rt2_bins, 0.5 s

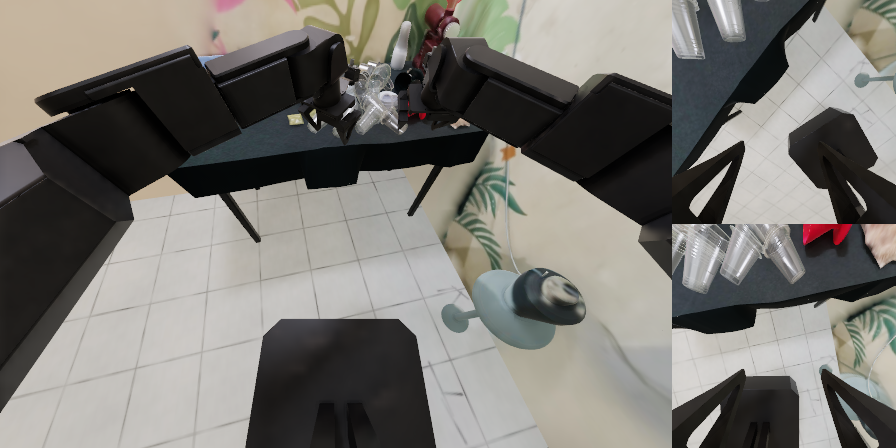R 694 -183 147, 36 -1 -93, -1 -100 0, 85. L 667 33 142, 14 -9 -99, -60 -80 -1, 84. Base. Camera 219 26 454, 51 -1 -86, 0 -100 1

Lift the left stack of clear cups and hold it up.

0 128 128 128 128 128 128 39 128 128 128 128 128 128 43 144 140 125
